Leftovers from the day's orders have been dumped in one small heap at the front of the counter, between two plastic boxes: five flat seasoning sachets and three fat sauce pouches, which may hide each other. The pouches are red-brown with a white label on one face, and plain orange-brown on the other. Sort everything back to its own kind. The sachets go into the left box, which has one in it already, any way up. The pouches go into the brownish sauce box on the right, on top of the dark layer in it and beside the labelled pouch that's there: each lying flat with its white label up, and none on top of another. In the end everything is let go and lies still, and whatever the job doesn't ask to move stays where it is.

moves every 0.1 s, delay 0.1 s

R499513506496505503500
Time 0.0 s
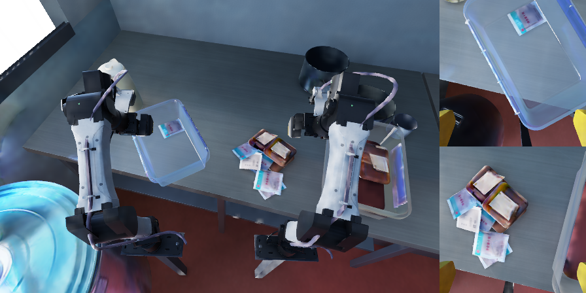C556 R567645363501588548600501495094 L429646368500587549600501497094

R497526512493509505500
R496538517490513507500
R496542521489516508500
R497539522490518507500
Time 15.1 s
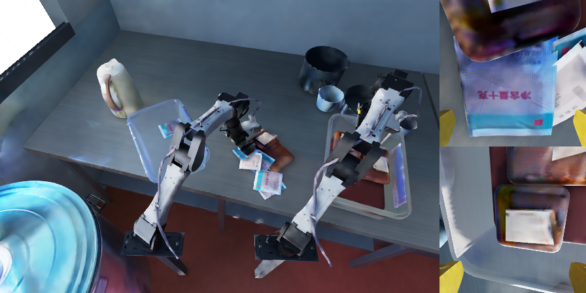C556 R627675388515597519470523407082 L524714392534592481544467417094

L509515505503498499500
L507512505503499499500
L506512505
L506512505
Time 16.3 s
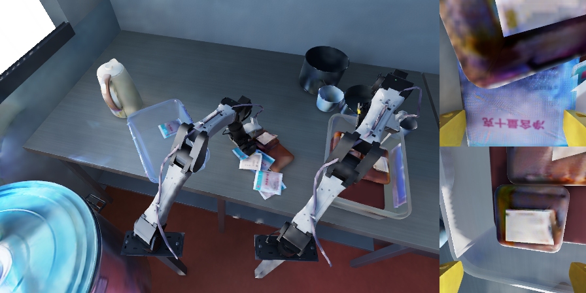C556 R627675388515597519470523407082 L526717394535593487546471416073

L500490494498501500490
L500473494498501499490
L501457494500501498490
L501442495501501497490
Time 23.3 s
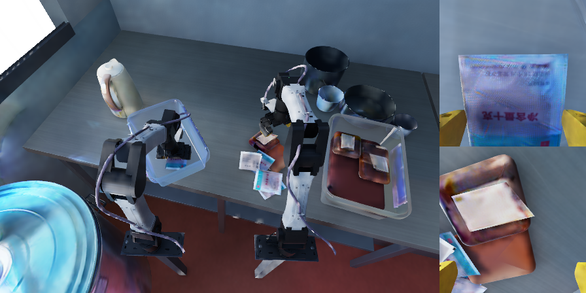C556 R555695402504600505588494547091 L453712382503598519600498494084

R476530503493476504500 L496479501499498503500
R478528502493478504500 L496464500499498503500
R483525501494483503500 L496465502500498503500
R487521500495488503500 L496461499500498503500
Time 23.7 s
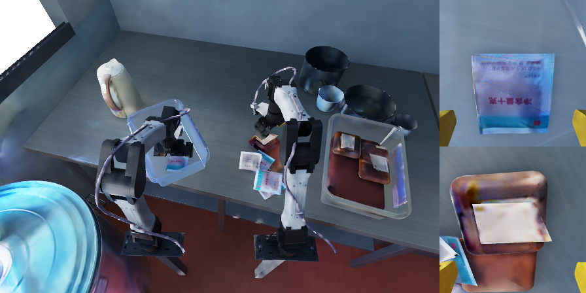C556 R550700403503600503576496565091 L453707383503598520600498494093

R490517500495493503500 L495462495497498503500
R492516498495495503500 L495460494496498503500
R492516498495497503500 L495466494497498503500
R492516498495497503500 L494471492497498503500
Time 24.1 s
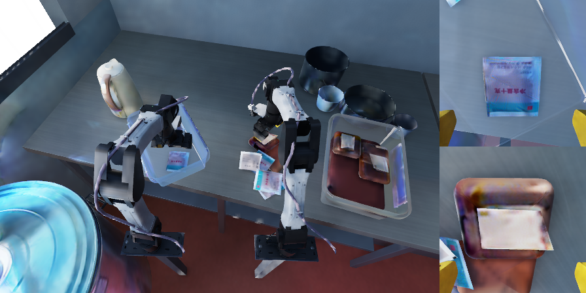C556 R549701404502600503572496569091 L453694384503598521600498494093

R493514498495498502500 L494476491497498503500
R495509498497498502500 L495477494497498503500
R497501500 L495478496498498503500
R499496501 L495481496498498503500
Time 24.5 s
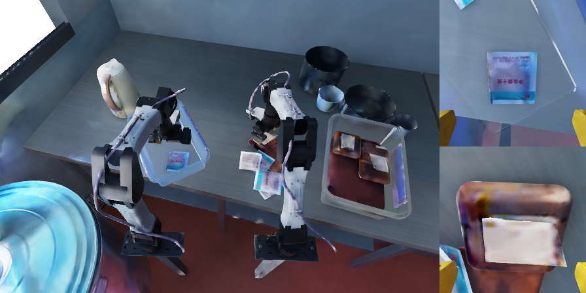C556 R547705403500600498570501571091 L453687383503598520600498494093

R500496502 L495486496498498503500
R501496501 L495489496498498503500
R501497501 L495489497499498503500
R501498499 L495489499499498503500
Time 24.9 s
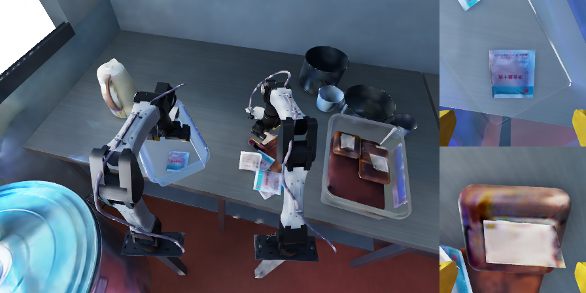C556 R547705404499600499570501571091 L453682383503598519600498494093

R501498499 L495488500499498503500
L495490500499498503500
L495495500499498503500
L495500499498498503500
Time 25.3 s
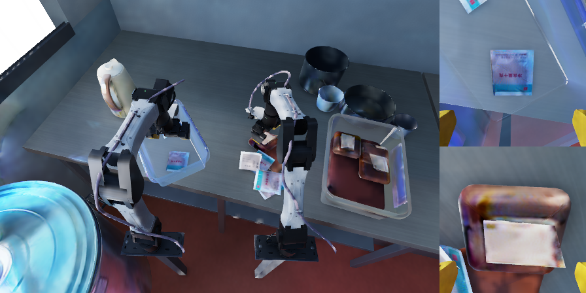C556 R547705404499600499570501571091 L453679383503598520600498494093

L495501499499498503500
L495500500499498503500
L495500500499498503500
L496500501499498503500
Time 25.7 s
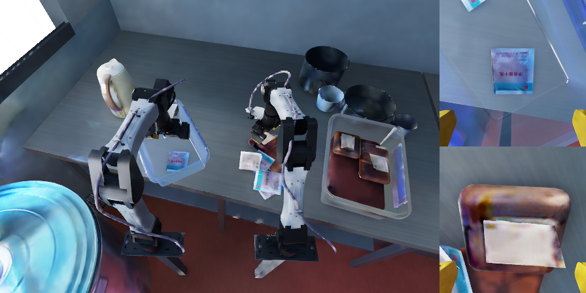C556 R547705404499600499570501571091 L453679382502598519600499494093

L497500501
L499501502
L500503501
L501503501
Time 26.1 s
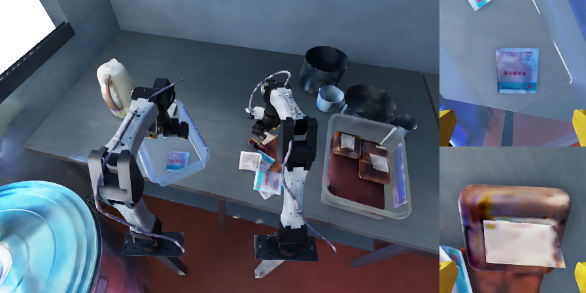C556 R547705404499600499570501571091 L452678383500598519600501496093

L501502501
hold
hold
hold
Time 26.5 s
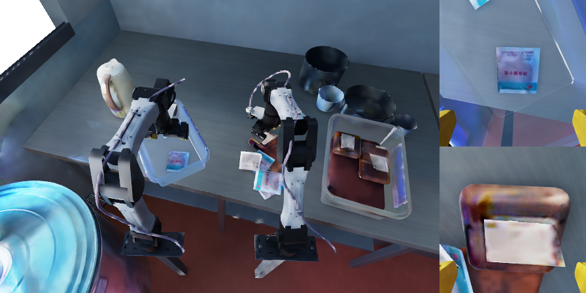C556 R547704403499600499570501571091 L451679383499598518600501496093

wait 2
R499513498499504498500
R498526496499507497500
R499536497500506497500
R498539503502504498500
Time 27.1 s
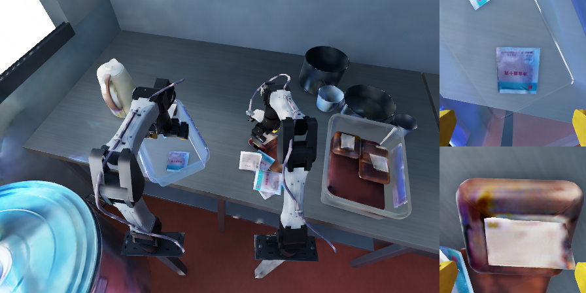C556 R547709401501600496572502569091 L451679383499598519600501496093

R498531509504502499500
R498525513505502499500
R498517511504501499500
R498514508
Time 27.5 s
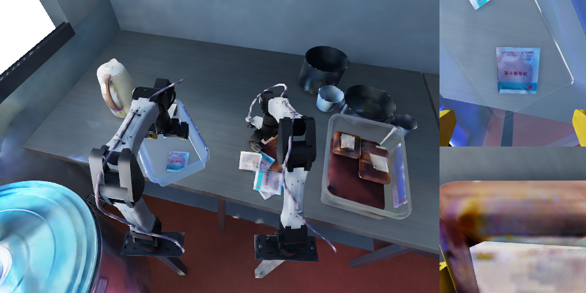C556 R547717400501600498574501568091 L451679383499598518600501496093

R498512505
R498511504
R498511502499501499495
R498510501499501499495
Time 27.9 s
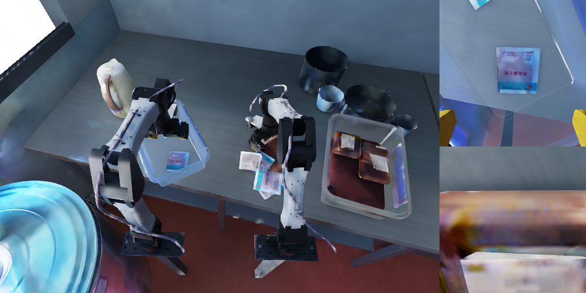C556 R547717402501600500574499568090 L451679383499598518600501496093

R498510500498501499490
R498510500498500499490
R499509499498500500490
R500505500499500500490
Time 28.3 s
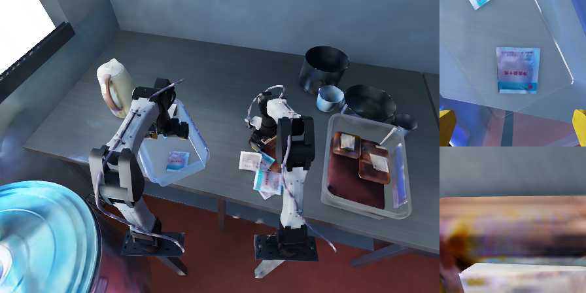C556 R546719402502600499574499567077 L451679383499598518600501496093

R500500501500500500490
R500499500500500501490
R500483500500500501495
R500467500500500501495
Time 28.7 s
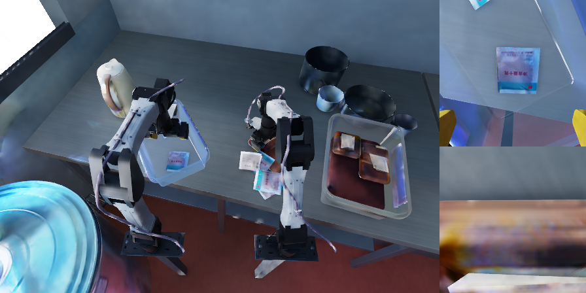C556 R546720402503600499574499567071 L451679383499598518600501496093

R500452500500500501495
R500442501501500501505
R500454498
R500469494
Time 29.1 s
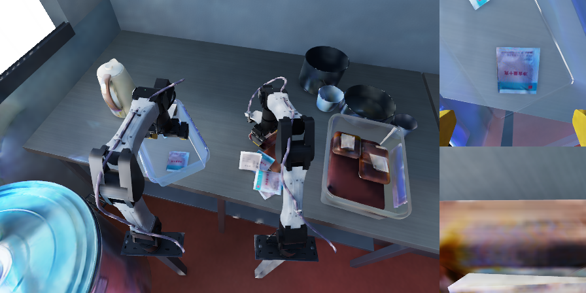C556 R546710404503600499574498567071 L451679383499598518600501496093

R500482492
R500485494
R500485498
R499485500
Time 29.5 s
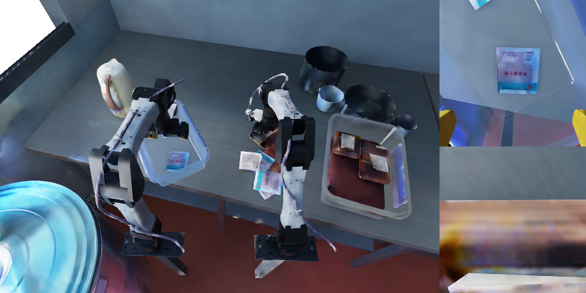C556 R547708402503600496574500567071 L451679383499598519600501496093

R499485501503500501500
R499485502503500501500
R499486503504500501500
R500488502503500500500
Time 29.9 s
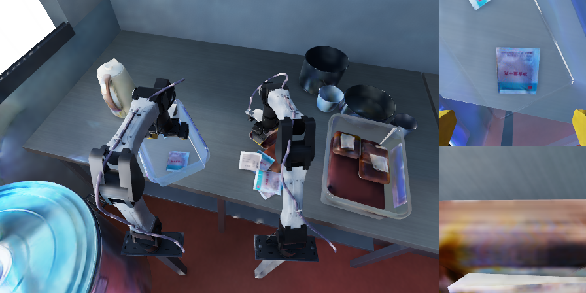C556 R546706402502600496574501567071 L451679383499598519600501496093

R500493501
hold
R500503500
R500504500
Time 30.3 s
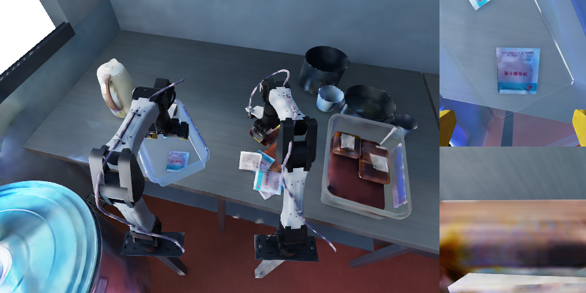C556 R546703402502600499574499567071 L451679383499598519600501496093

R500503500
R500503500
R501503500
R500503500
R501503500
R500503500
R500503500
R507491495500503500500 L510500499500506500500
R514478489500505500500 L519500498499511500500
R519467485500507500500 L526501497499516500500
R526459480502509499500 L534502496498521501500
R531455477504511499500 L538503495498524501500
R524466481504509499500 L528502496498518501500
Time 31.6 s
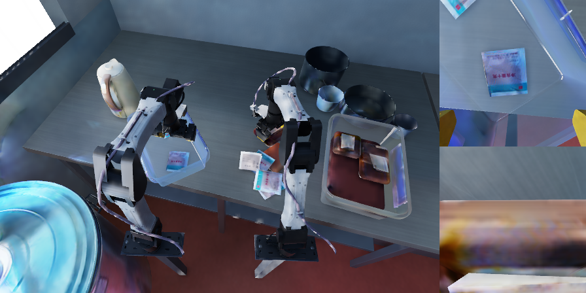C556 R551697399502600498578499563071 L460679383502598518598502481093

R523475478502509499500 L528502494498519501500
R525483475500510499500 L531502494498521501500
R529483472500511499500 L537502493498525501500
R532478471502512499500 L543503492498528501500
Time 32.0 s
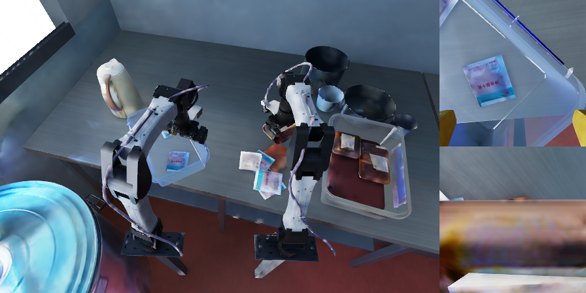C556 R558688394503600501584497555071 L470679383505598518592502461093

R533474472503512498500 L542503491497529501500
R532474472504512498500 L541503491498529501500
R531478472503512499500 L541503491498529501500
R532483471502512499500 L540504490498529501500
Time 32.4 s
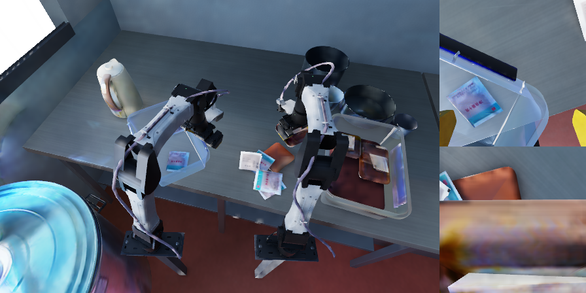C556 R569680386504600505590494543071 L485680383510598515577502436093

R532487471501512500500 L541504490499529501500
R532489470500512500500 L540505490499528500500
R532493470500511500500 L538508490499529500500
R532495469500511500500 L537510491500529500500
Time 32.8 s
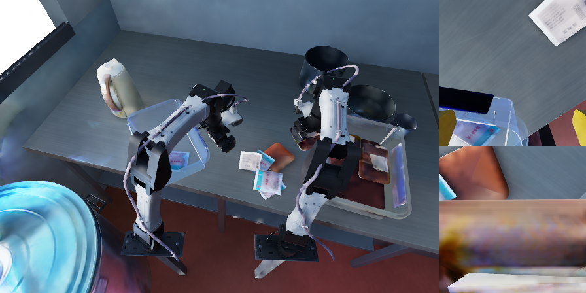C556 R580676378505600505595493530071 L499681381514598513556503417093

R532498469500510500500 L534516492500529500500
R532498470501510500500 L534519493501529499500
R532499471501509500500 L533524494502530498500
R532500471501508501500 L533527496503530497500
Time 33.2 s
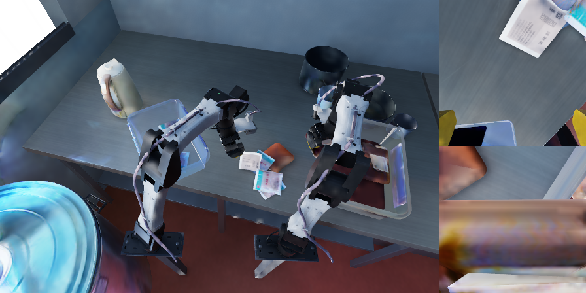C556 R591675369506600504599494516071 L510686380517598509530503405093

R532500472501508501500 L532531497503530496500
R532500473501508501500 L530537496503530497500
R530500473502508501500 L529542494502530498500
R529500473502507501500 L529543493503530497500
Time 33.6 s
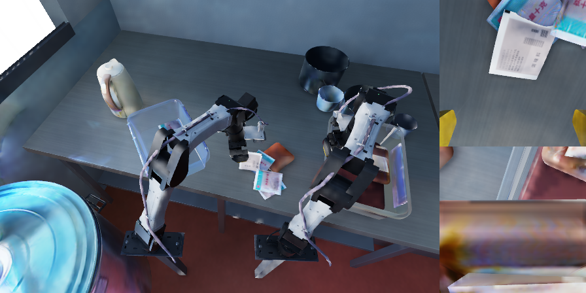C556 R603674360506600503600494503071 L520694380522597507503507400093

R529500472502507501500 L521530494502522497500
R530500473502507500500 L512518495501514498500
R531500474502508500500 L505507497500508498500
R531500475502508500500 L502505496499505499500
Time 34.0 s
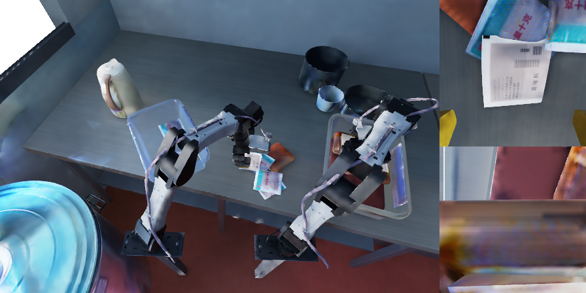C556 R613674351506600502599494491071 L525702379525597505483510402093

R533500477502508500500 L500505495498503499500
R535501477502508501500 L500506494497502500500
R535504478501508502500 L499506495
R534507477501508502500 L499505496
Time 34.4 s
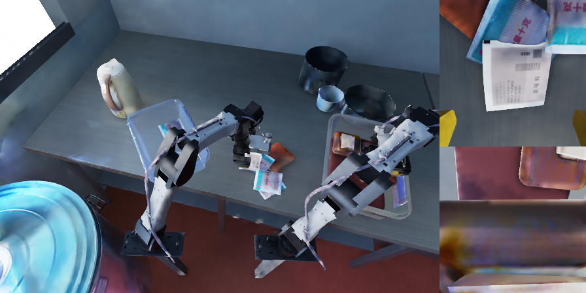C556 R624673342508600503597493478071 L526702379526596505480510402093

R529511480501507503500 L498505497
R525515482501506503500 L498504497
R518525489500503504500 L498503498
R514534495500500504500 L498502498
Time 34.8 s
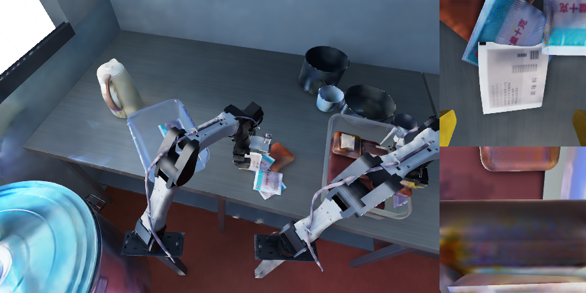C556 R633675334507600502594494468071 L526703378527596504480509402093

R509543500500499504500 L498501499
R506551501500498505500
R505553502500498505500
R507552502500499504500
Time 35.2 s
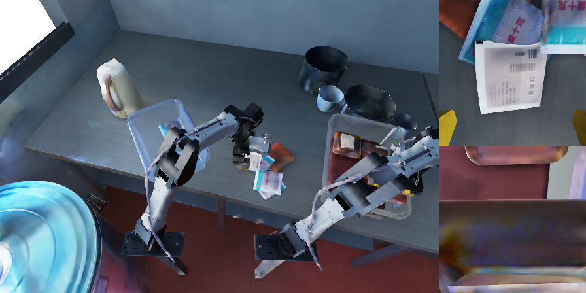C556 R634686333502600499594498467071 L526704378526597503480508402093

R507545502
R507539502
R506533502
R505530501
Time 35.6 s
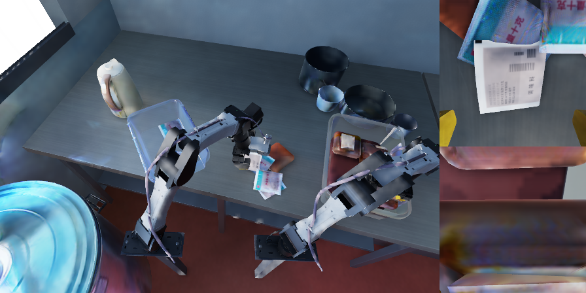C556 R635697334500600499595499467071 L526704378526597503480508402093

R504524500
R503518500
R502513499501499502514
R500511499501499502512
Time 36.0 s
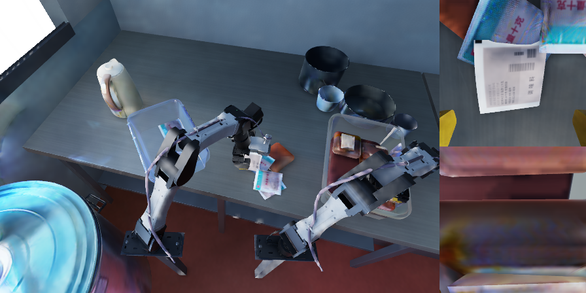C556 R636701334501600499594499467073 L526704378526597503480508402093

R499511498500499503507
R498511498500499503500
R498496498500499504500
R498480498500499503500
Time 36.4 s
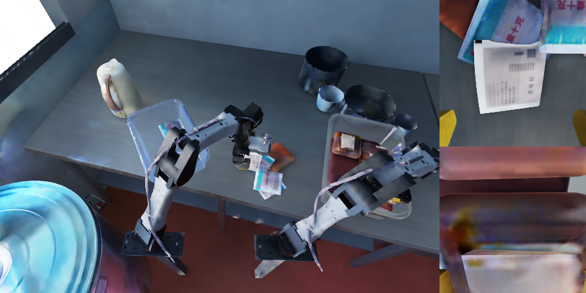C556 R636702334501600500595499468083 L526704378526597503480508402093

R500469499
R500458499501500499500
R497456498501500498500
R495457497
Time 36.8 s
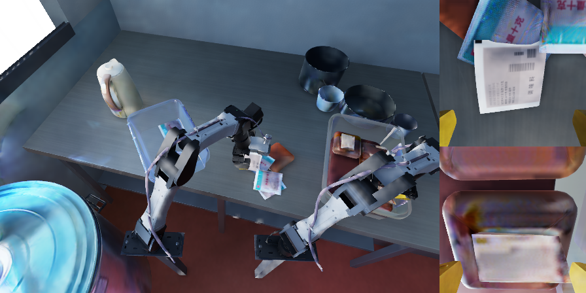C556 R638694335501600501595499468083 L526704378526597503480508402093

R493466496
R493468496500500498500
R492471496
R494469497501500497500
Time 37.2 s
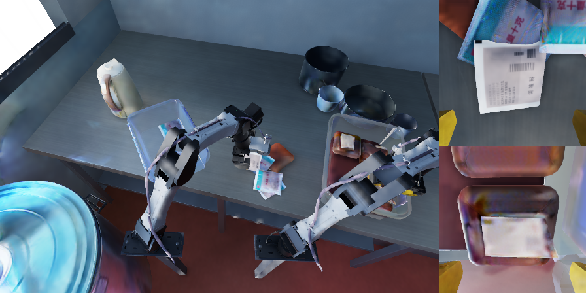C556 R638687335501600501595499468083 L526704378526597503480508402093

R496469497501500496500
R495472497501500496500
R495474497501500496500
R495476497501500496500
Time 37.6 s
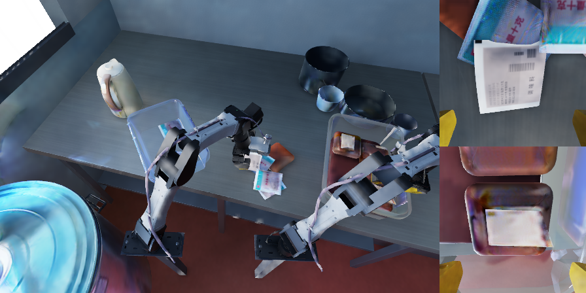C556 R638682335503600502595498468083 L526704378526597503480508402093

R496476498501500496500
R496475498501500496500
R497477498501500496500
R496481498501500497500
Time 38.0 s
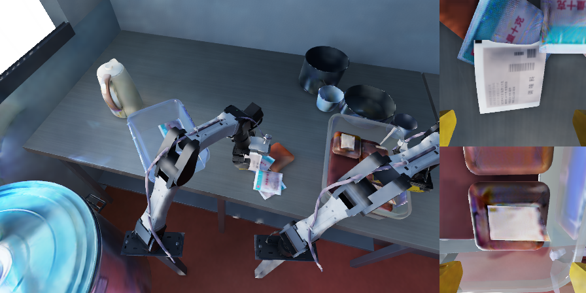C556 R638679335504600502595497468083 L526704378526597503480508402093

R496485498
R496486498
R497486498501500497500
R497486498501500497500
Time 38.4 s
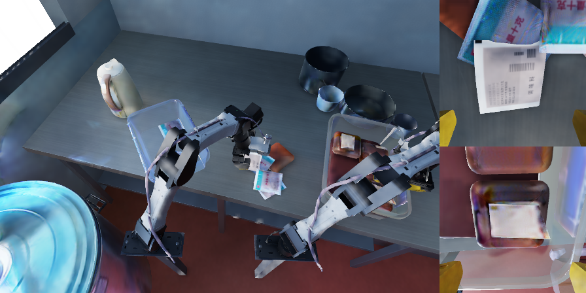C556 R637678334504600502595497468083 L526704378526597503480508402093

R497487499501500497500
R498490499
R499496499
hold
